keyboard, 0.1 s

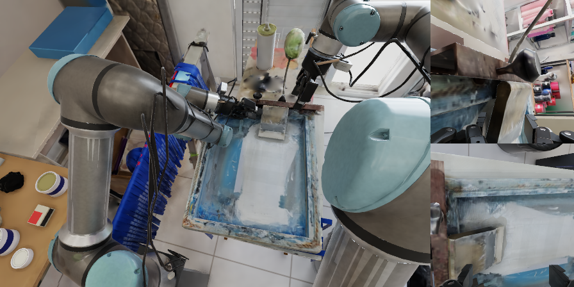R 190 576 504, -34 91 -23, -17 -30 -94, 88. L 73 690 558, 89 46 -2, 44 -86 -26, 48. Camera 752, -11 84 53, 99 13 0

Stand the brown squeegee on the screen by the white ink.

L> d3 f1 x1
